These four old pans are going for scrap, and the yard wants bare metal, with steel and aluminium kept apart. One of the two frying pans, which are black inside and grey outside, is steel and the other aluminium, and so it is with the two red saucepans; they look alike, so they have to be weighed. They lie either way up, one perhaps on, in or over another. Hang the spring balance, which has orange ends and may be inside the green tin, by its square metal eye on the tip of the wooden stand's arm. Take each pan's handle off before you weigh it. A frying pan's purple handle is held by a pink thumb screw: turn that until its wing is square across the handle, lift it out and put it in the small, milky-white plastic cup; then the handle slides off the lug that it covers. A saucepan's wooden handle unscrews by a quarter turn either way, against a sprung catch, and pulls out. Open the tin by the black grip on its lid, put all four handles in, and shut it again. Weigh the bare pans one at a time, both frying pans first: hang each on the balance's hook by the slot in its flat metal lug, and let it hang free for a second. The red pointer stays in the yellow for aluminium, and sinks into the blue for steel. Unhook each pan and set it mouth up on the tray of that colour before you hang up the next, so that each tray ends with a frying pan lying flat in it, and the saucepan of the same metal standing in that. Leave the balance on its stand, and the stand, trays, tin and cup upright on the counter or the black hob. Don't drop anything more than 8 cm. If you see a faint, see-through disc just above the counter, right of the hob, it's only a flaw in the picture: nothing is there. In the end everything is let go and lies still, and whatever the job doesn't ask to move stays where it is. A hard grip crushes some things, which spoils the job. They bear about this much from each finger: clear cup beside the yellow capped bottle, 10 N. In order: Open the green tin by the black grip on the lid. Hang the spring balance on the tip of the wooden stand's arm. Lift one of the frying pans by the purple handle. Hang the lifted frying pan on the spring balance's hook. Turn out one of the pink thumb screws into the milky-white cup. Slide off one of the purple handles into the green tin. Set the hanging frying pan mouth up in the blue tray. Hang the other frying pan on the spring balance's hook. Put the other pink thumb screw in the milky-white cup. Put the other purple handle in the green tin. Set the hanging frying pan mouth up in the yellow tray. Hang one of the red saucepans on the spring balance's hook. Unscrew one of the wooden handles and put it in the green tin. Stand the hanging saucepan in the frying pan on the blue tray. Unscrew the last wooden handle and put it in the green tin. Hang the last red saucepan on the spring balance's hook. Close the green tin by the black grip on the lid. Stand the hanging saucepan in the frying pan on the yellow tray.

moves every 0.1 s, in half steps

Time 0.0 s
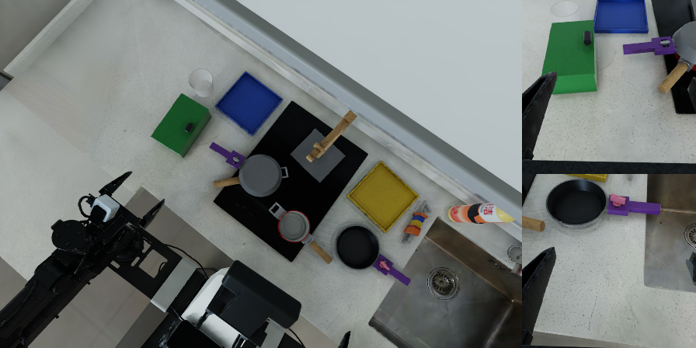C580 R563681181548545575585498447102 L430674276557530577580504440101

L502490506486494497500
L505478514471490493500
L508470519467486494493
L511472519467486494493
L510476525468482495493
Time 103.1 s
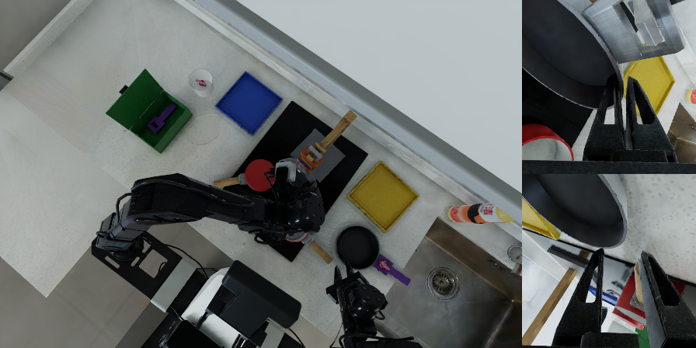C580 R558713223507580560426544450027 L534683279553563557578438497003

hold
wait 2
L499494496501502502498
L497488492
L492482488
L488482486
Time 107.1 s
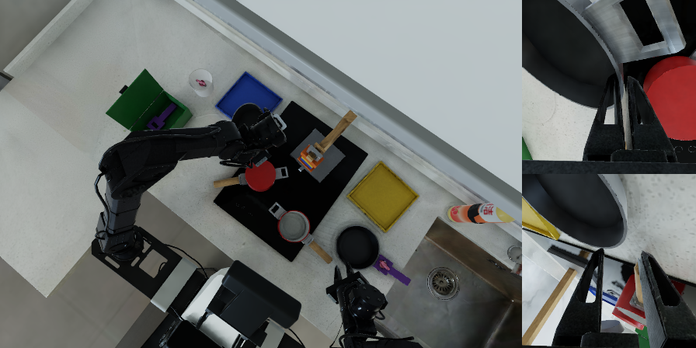C580 R558713223507580560426544450027 L496696309514593534560519423003

L483524543505524528498
L484522544505524528498
L486522543504522527498
L487524545505522528498
L487524545505522528498
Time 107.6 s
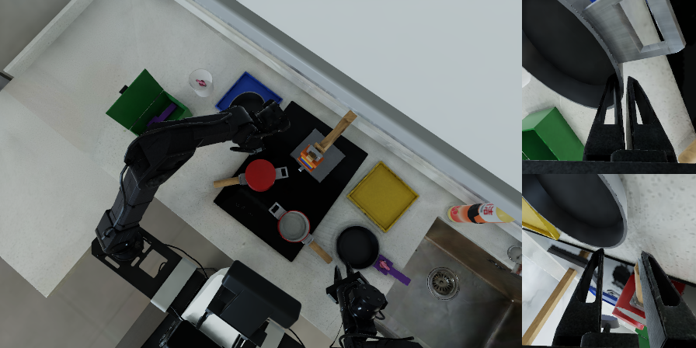C580 R558713223507580560426544450027 L492702320498593536534534412003

L489524544504522527498
L489524544504524527498
L490524543505524528498
L494514526503512515498
L497512524502510513498
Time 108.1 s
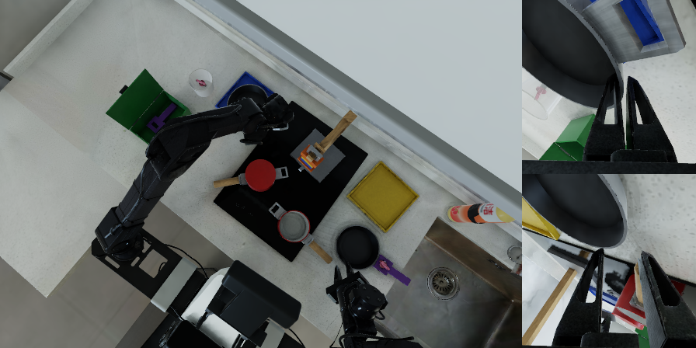C580 R558713223507580560426544450027 L490708328486591540509541409003

L496510527504514517498
L496514529504514517498
L496510515501508509498
L496506515502504506498
L497504517503506508498
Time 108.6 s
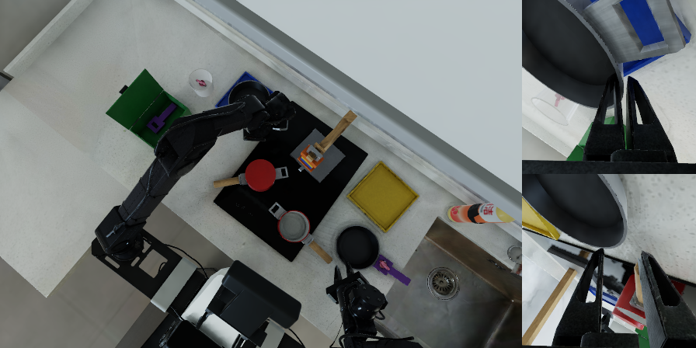C580 R558713223507580560426544450027 L489710332480588543496543410003

L497506517502508511498
L496506515501508509498
L497506514501508509498
L497504517503506508498
L498504511502504506498
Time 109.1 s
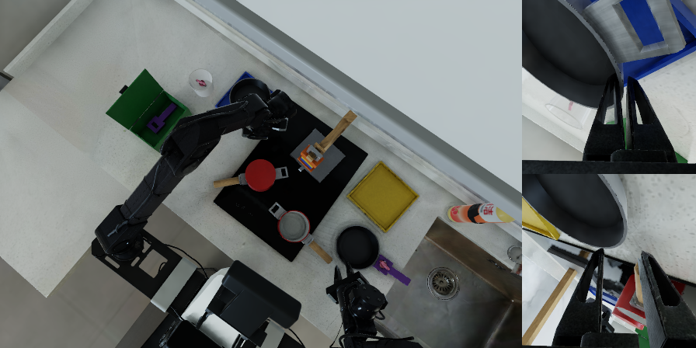C580 R558713223507580560426544450027 L489712335477586545486543411003

L497500507
L498496504
L499496503
L498496501
L497498502
L498498501
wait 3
L497514502
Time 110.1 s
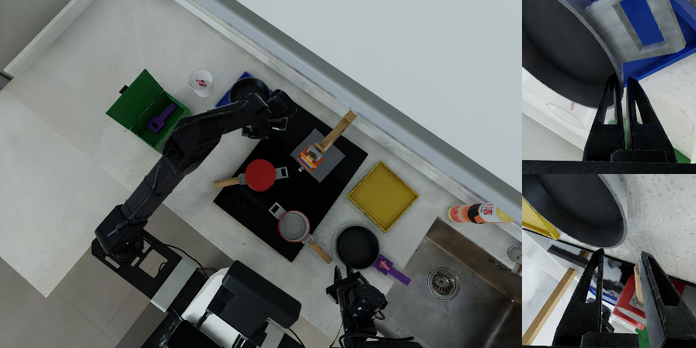C580 R558713223507580560426544450027 L489712336476586546485544411003

L492526503502498499498
L489528502
L492526498
L497522499
L499522498
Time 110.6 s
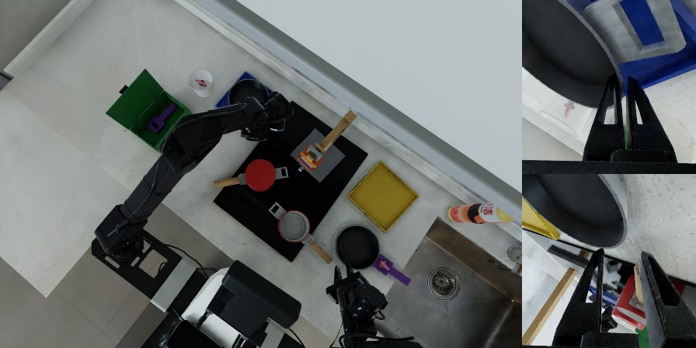C580 R558713223507580560426544450027 L488717337476585547487545411003

L498516497
L499516498
L502516499
L501520497
L499518498
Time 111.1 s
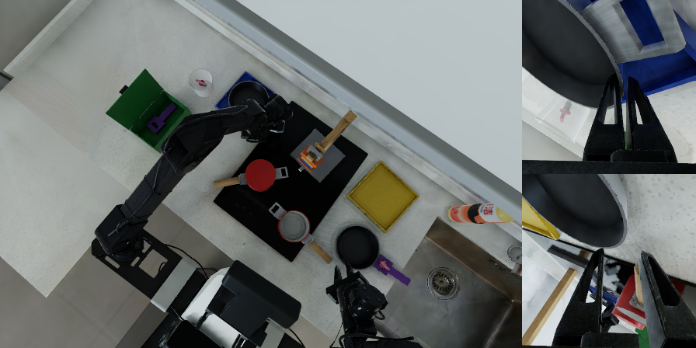C580 R558713223507580560426544450026 L487720337476585547487545412003

L499512498
L499508498
L501506497
L501506497
L501504497
L501506497
L501504497
L501504497
L501504497
L499504498
hold
L499502498498500501514
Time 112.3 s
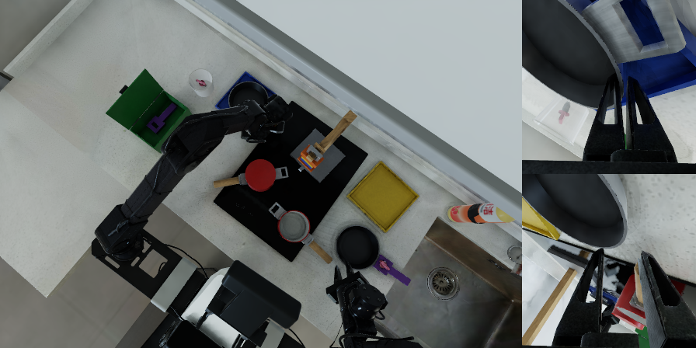C580 R558713223507580560426544450026 L487721337476585547486545412003

L500502500498500501508
hold
hold
hold
hold
hold
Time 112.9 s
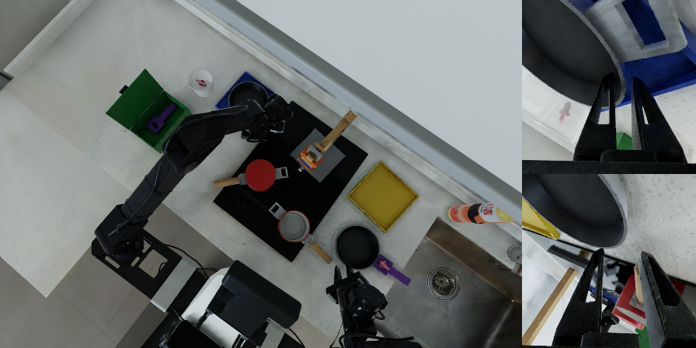C580 R558713223507580560426544450026 L488721337476585546486544411011

L503480491
L508458483
L513446479
L519438482
L512462489
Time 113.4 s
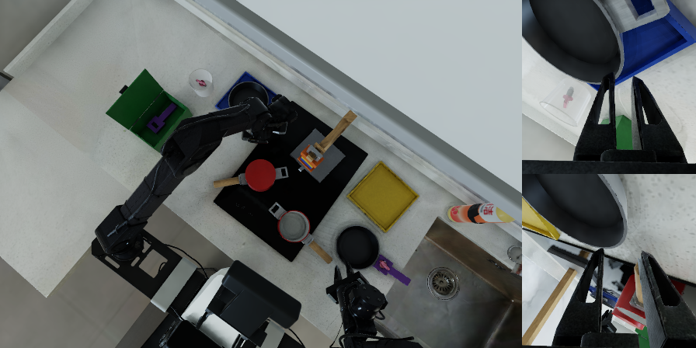C580 R558713223507580560426544450026 L488713333475586545486543411011

L507486496
L502496499
hold
hold
hold
R503516508
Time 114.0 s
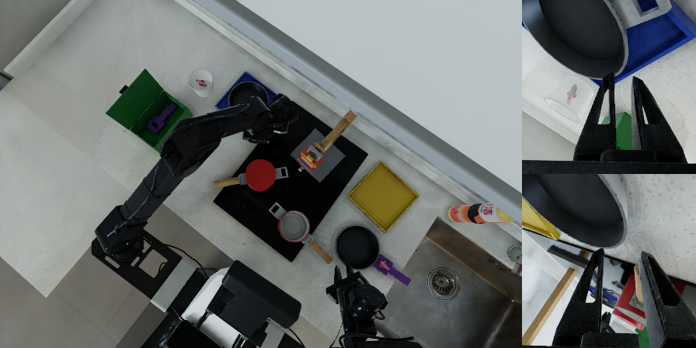C580 R558713223507579560426545450026 L489710333476586546487544411011

R505528511500498500500
R506532508
R504526507500498500488
R503520505500498500488
R502518503498500501494
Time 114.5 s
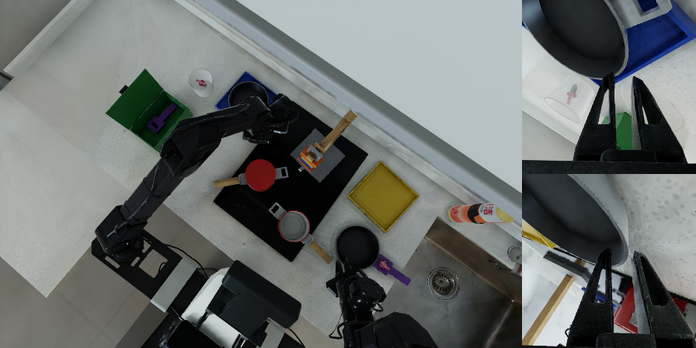C580 R559719226506579561426545449016 L489710333476586546487544411011

R502514503
R502514506
R503512508
R502510503
R502508503
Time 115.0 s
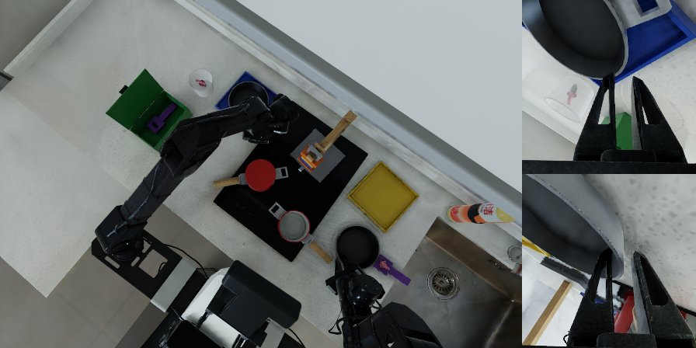C580 R560722227506580560426544449015 L489710333476586546487544411011

R501504502500500500484
R501502502500500500484
R500500500
hold
hold
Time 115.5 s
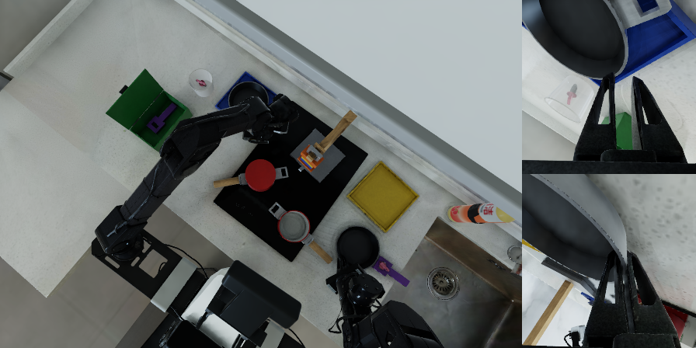C580 R560722227506579560426544450004 L489710333476586546487544411011

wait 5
R500476500 L498494482493514500500
R500452500 L497488463486528500500
R497432502503496498497 L494482451484532501500
R496420512509492496497 L495480453486532500500
R482420502509480496497 L495484453484532501500
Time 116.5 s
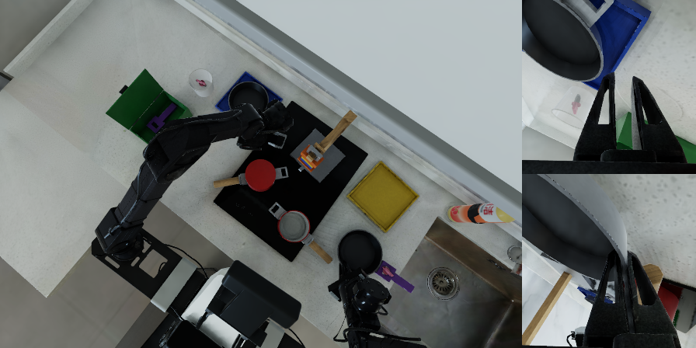C580 R558712224504582557428542444003 L489708324486590541464533413011

R469420494510470493497 L494486456484530501500
R474442498509478496497 L496490469490520500500
R473448499508476497497 L495488467488522501505
R465448495506466494497 L495486460484530501505
R461444500508462494497 L495484453484534501505
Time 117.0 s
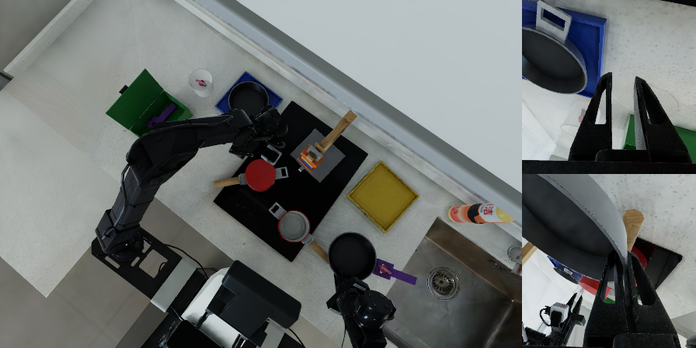C580 R551701220492582557447545428003 L488705315494595532443523421015

R460448505509462496497 L492482452484534501500
R460456508509462496497 L494484451481534501500
R461460510508462494497 L493482454484532501500
R460468512507462496497 L492484452484532501500
R460472515507462496497 L492484450482534502500
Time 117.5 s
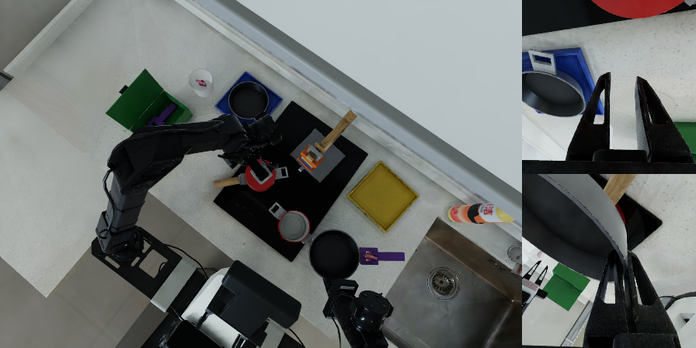C580 R541694220476581553476548416003 L488701303500598518421511439017

R461478517507462496497 L492484452482534502505
R460482520507460496497 L493484454484534501505
R459488521505462497497 L492482452484532501500
R460490522505462497497 L492482450482532502500
R458494524505460497497 L494482451482534502500
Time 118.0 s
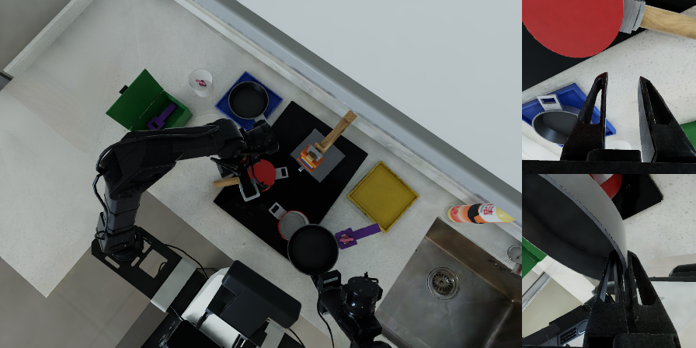C580 R531692222463582544508550414003 L486697291501600502406502465021

R459496525505462497497 L495484453481534501500
R460498527505462497497 L497482456483534500505
R459500528505462497497 L497480456484534501505
R458502531505462497497 L496480455483532500500
R458506531505462497497 L496482455483532500500
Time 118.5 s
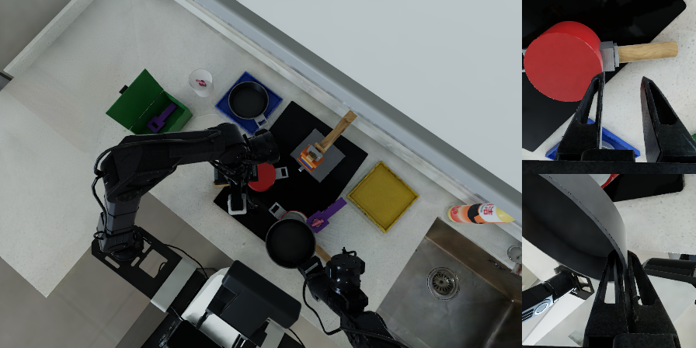C580 R522694227454583530539550423003 L484693279498599487400498495025

R459508532505462497497 L494482456484534501500
R459510532503462498497 L497480453484534501500
R458510534503462498497 L497482453483534500505
R459512535505462497497 L497484453483534500505
R457514536505462497497 L496492473489518502500
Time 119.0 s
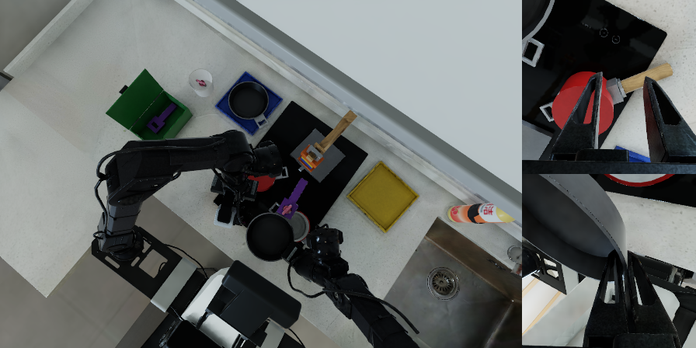C580 R514699233450586514565548441003 L483688268492596475403499524030

R457516536503462498497 L500496490496506501500
R456518539503462498497
R456518539504462495497
R460516537505464497497
R464512532503470498497
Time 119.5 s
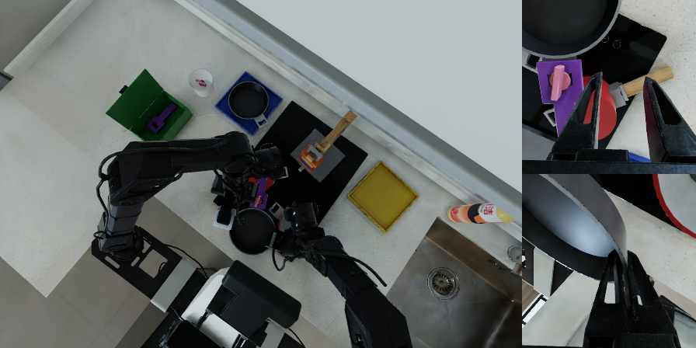C580 R505705240452588498583544466003 L483688268492596474403499526030

R470508527503478498497
R480502521504486499497
R482500517504488502497
R484500516503488501497
R482500517504488499497
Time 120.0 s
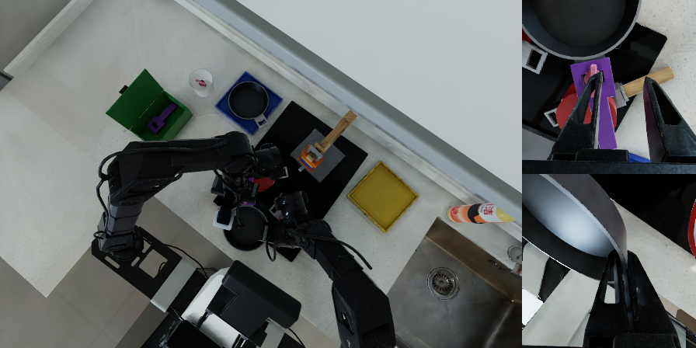C580 R502708243454588492587543477003 L483688267492596473403499526030

R483500514504488499497
R483498514504488502497
R483498514504488502497
R485498513504490499497
R487496509503494501497
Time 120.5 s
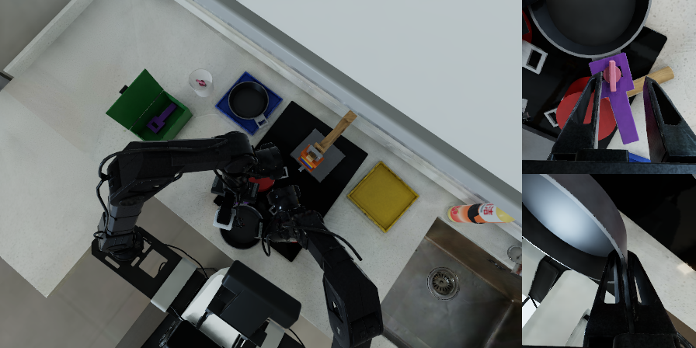C580 R499710245456589488589542485003 L483688267492596473403499526030

R490492507
R494492506
R494492506
R493492504
R493492504
R495492503
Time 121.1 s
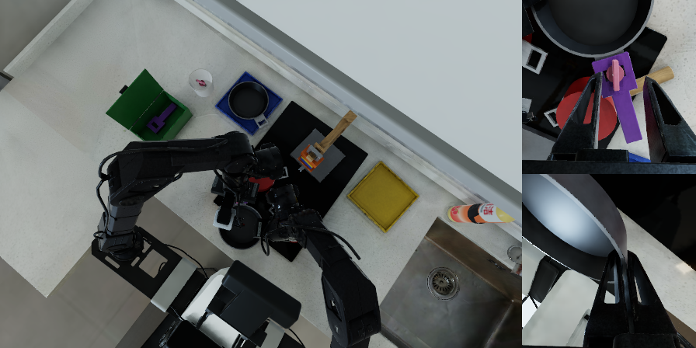C580 R499709245456589488589542485003 L483688267492596473403499526030

R496492505
R498494504
R498496501
hold
hold
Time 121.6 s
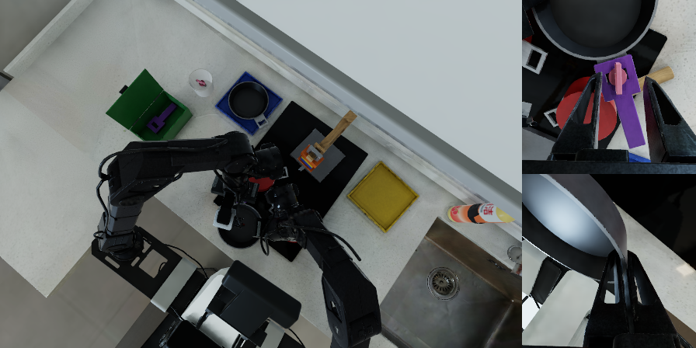C580 R498709246455589489589543486003 L483688267492596473403499526030

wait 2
L503518508492494498500
L505530514486488497500
L501536516487488499500
L498532508494494502493
L499526506498498501493
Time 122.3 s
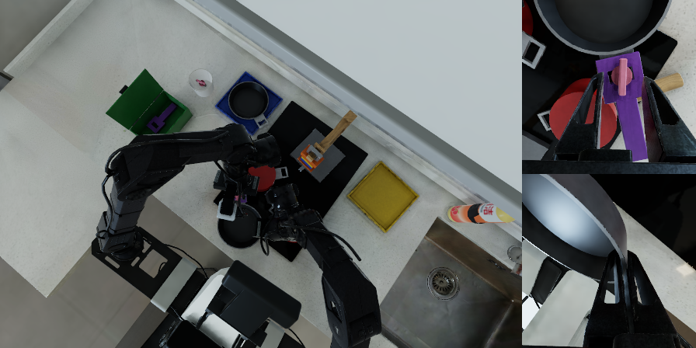C580 R498708246455589489589543486003 L485693270496594466402503519025

L499522503
L498520501
L498518501
L498518501
L498514501
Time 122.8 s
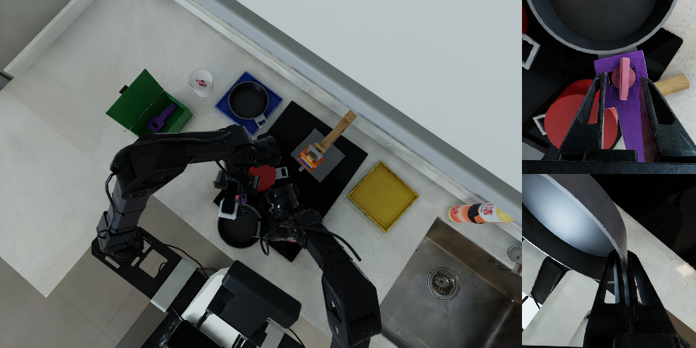C580 R498708246455589489589543486003 L485697271496594466402503519023

L499512498
L499510498
L499508498498500501477
L497506499498500501477
L497504499499500503491
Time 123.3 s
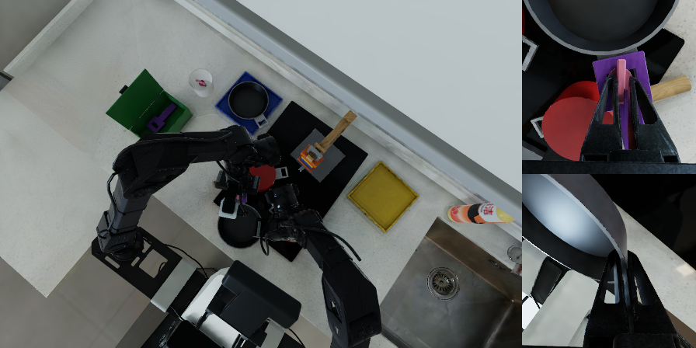C580 R498708246455589489589543486003 L485698271496594465402503519006

hold
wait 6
L500502500501484497496
L500500500498468494496
L497500499497464492496
L497500502498462494496
